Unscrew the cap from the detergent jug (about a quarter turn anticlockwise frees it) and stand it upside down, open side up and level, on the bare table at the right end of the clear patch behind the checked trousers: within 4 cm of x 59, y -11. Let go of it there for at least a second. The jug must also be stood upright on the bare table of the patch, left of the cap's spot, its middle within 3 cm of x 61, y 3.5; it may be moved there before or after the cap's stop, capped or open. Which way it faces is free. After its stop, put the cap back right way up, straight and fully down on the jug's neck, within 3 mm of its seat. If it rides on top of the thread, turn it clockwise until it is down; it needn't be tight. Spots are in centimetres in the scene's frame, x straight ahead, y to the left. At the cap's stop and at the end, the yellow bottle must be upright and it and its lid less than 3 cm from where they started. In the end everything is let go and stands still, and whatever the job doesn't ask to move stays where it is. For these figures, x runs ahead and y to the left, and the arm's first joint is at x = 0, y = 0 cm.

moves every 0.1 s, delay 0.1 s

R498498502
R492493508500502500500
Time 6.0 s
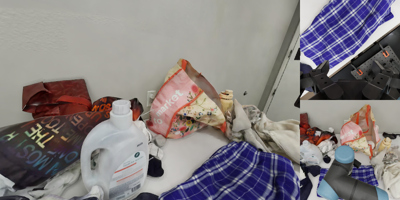C519 R592535294498600495599501486085

R482486517500504499500
R468478528500506499500
R452471539500509499500
R435467548501511499500
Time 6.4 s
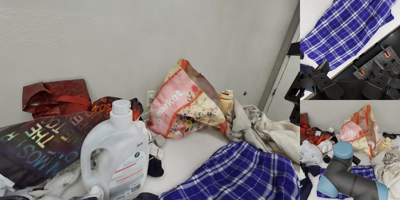C519 R587531299499600496598501482085

R417466553501513498500
R399468555501514498500
R382473554501515498500
R405482539501512499500
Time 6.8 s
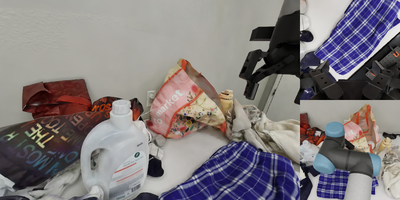C519 R566522312499600497596500472085

R394489534501513499500
R384496526501513499500
R369502520501514499500
R394505513501511499500
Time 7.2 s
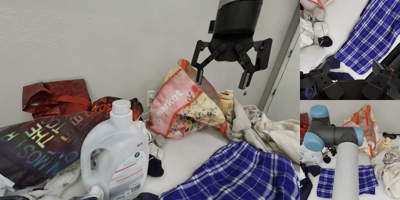C519 R540519321499600498592500461085

R389510504501512499500
R390515496501511500500
R387520489501512500500
R392522484501511500500
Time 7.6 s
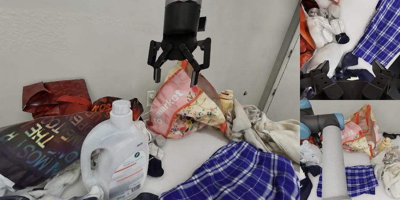C519 R513521322499600500588500452085

R406522482500509500500
R429519484500507500500
R454514488500504499500
R474510492
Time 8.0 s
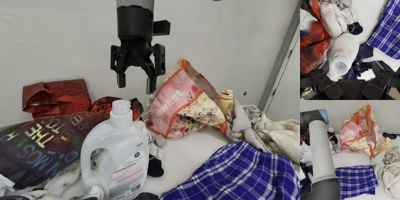C519 R492525318499600500584501446085

R487506495
R494504497
R497504498
R499503499
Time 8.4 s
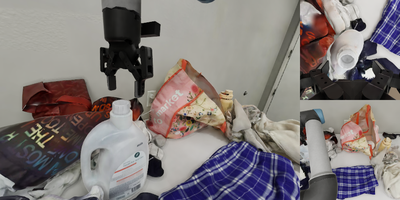C519 R488526317499600501584501445085

R500503499
R500502499
hold
hold
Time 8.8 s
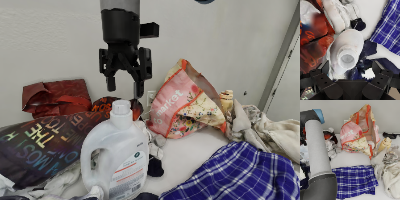C519 R488526317500600500584500445085

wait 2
R498503501
R497506501
R495508502
R494509502
R495510501
R496510501
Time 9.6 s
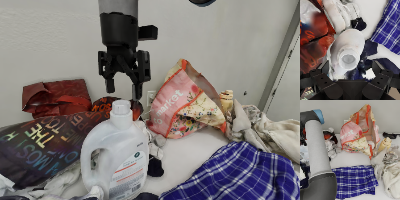C519 R487528317500600500584500445085

R497510501
R498510500
R498510500
R498509500
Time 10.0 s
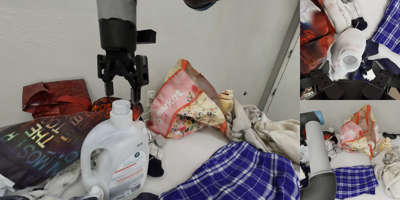C519 R487530317500600500584500445085

R499508500
R499507500500500500481
R499506500500500500481
R500506500500500500481
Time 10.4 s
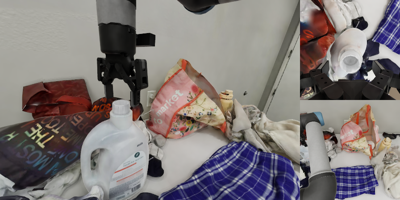C519 R486532317500600500584500445085

R500506500
R500506500500500500493
R500505500
R500505500
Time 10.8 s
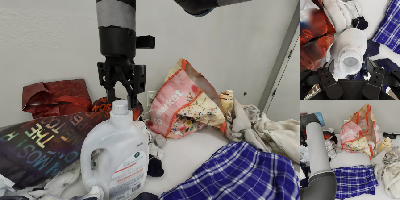C519 R486533317500600500584500445066

R500505500
R500505500
R500505500
R500505500
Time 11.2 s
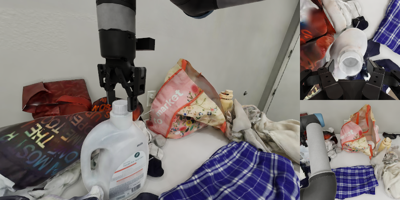C519 R486534317500600500584500445066

R500504500
R500503500
R500502500500500501460
R500502500500500501460
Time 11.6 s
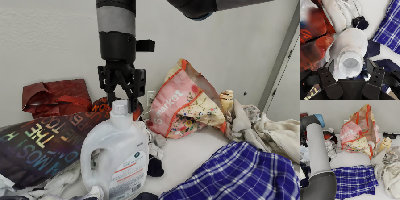C519 R486535317500600500584500445066

R500501500500500501460
hold
R500498500500500500460
R500498501500500500460
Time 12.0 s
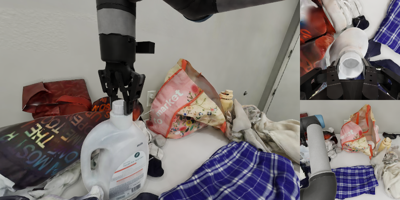C519 R486536317499600500584501445042

R500498501500500500460
R500498501500500500460
hold
hold
hold
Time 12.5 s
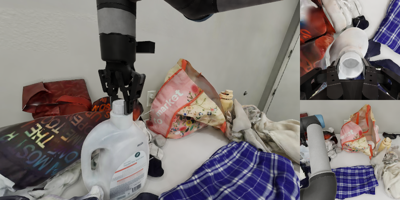C519 R486535317499600500584500445042

hold
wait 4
R500495500
R501489500
R501483500
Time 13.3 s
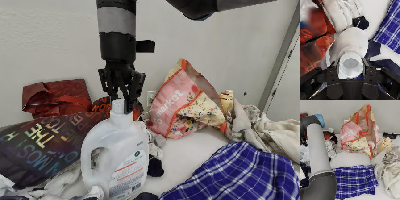C519 R486534317499600500584501445042

R501484500
R502482499
R502481499
R503479499
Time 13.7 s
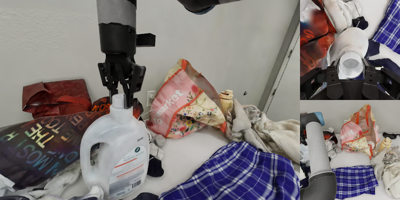C519 R486530317499600500584501445042

R503482499
R506481499
R509481498
R512479497
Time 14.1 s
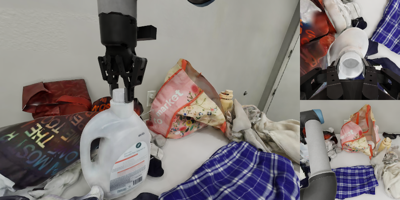C519 R487527317500600500584500445042

R511482497
R513481497
R515482497
R517481496
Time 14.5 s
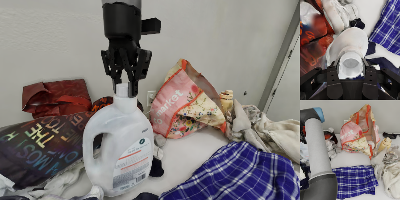C519 R490523317500600500584500445042

R515484496
R516485496
R517485495
R519485495
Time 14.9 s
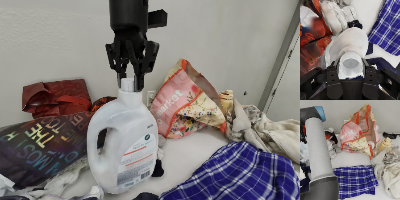C519 R493520316500600500584500445042

R516487496
R517487495
R518486495
R519485495
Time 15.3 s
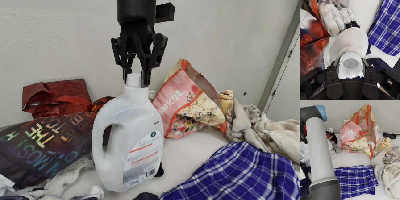C519 R497517316499600500584500445042

R517487495
R512490496
R508494497
R505496498
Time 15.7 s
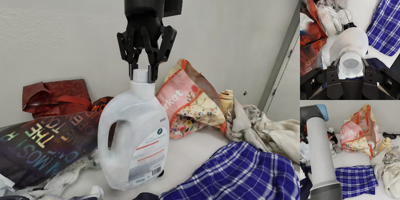C519 R500514315499600500584500445042

R503497498
R503498498
R502498498
R502499499
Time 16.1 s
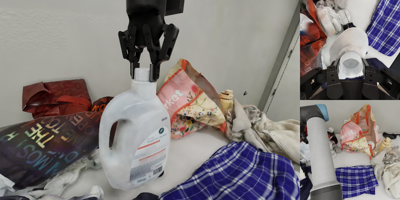C519 R501514315499600500584501445042

hold
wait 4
R509502511
R534507536
R571513568
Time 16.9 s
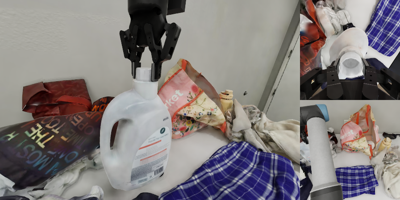C519 R503514316500600500584500445042

R609519593
R596517580
R614520582
R585514557
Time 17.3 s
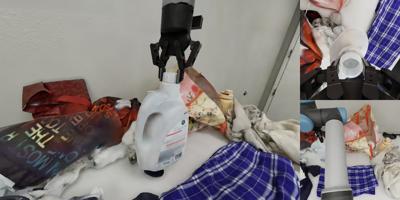C519 R525518336500600500584500445042

R592515554
R579513542
R559510530
R538507519
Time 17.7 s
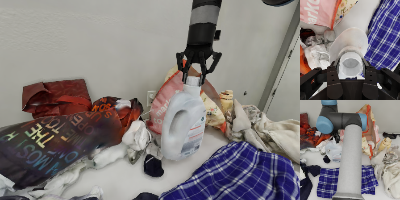C519 R545521348500600500584500445042

R521504510
R510502505
R503500502
hold
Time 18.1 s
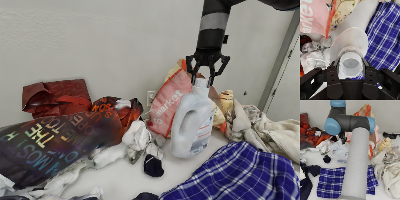C519 R551523351500600500584500445042

R497499499
R496499498
R496499498
R496499498
R497499499
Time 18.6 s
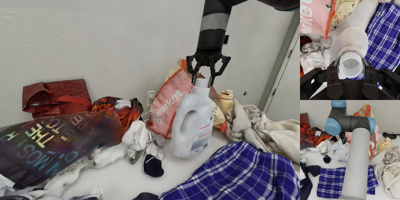C519 R551523351499600500584501445042

R498499500
hold
hold
hold
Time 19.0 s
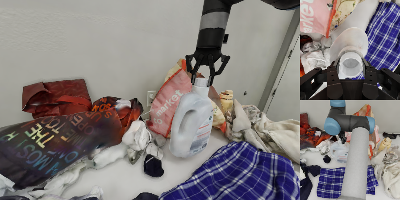C519 R550522351499600500584501445042

R501502500
R501507500
R501513500
R501518500
R501521500
R501523500
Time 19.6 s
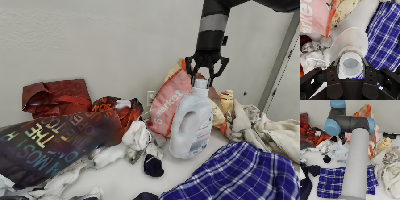C519 R550525351499600500584501445042

R501523500
R501518500
R501517500
R501516500
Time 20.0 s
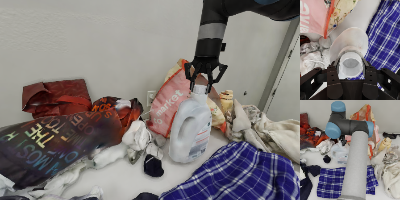C519 R550529351499600500584501445042

R501515500
R501515500
R501515500
R501515500
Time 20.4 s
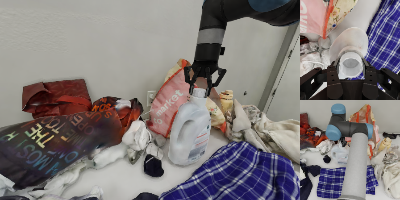C519 R550533351499600500584501445042

R501514500
R501511500500497500490
R501508500500494500490
R501505500500478500490
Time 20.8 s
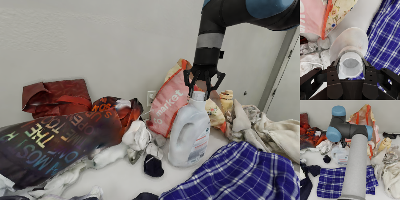C519 R550535351499600500584501446042

R501504500500462500490
R501503500500442500490
R501502500500426500490
R501502500500416500490
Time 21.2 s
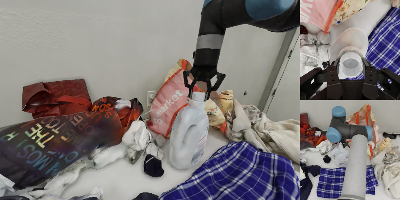C519 R550536351499600500598501478042

R501502500500409499490
R501502500500413499490
R501502500500417499490
R501498500500435499490
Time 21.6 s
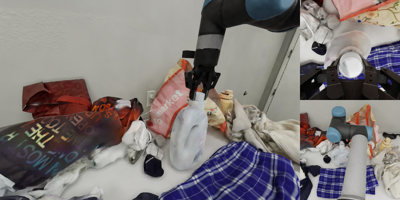C519 R550536350499600500589501546042

R501494500500452500490
R501490500500470500490
R501488500499483500490
R501489500500487500490
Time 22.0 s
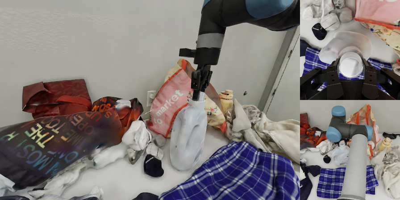C519 R550534350500600500565500576042

R501492500500488500490
R501495500500468500490
R501497500500447500490
R501498500500429500490
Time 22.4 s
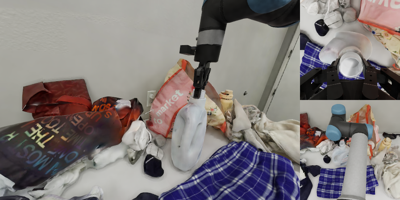C519 R551532350500600499550501586042

R501499501500416500490
R501500501500427500490
R501501501500442500490
R501503501500456500490
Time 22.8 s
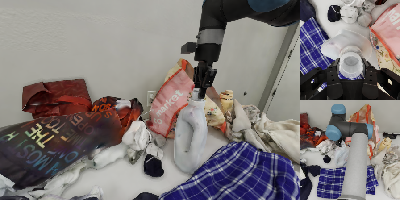C519 R551532350500600499490501600042

R501504500500468500490
R501505500500475500490
R501505500500483500490
R501505500500489500490
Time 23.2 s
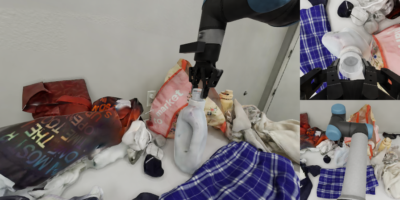C519 R551532351500600500465500594042

R501504500500494500524
R502503499500497500524
R502503499500499500524
R502503499499500500524
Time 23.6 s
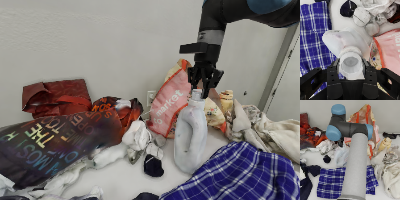C519 R551533351500600500460500592044

R501502499500500500521
R501501500500500500506
hold
hold
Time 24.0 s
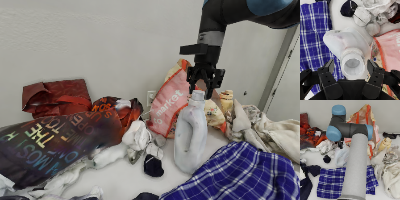C519 R551534350500600500460500592066

hold
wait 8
R501499500503497493519
R501498500506494485519
R501498500509491479519
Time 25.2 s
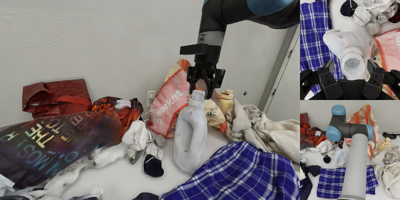C519 R551533351503600501459500591066

R501499501511490474519
R501499501512490471507
R501499501512491470500
R501499501513493469500
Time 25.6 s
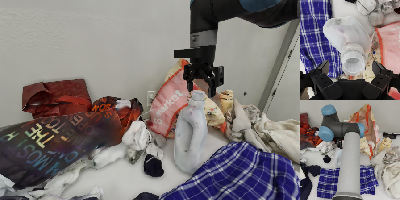C519 R552532351524596512452501588085

R501499501513495468500
R501499501514496469500
R500499501515497469500
R500499501517498470500
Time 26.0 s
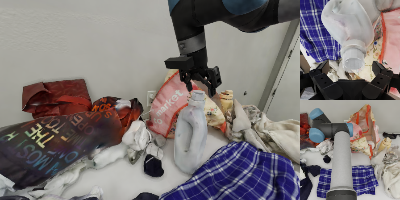C519 R553532351547585524449504586085

R499500501518498470500
R499500501519498471500
R499501501520498471500
R499502500521497472500
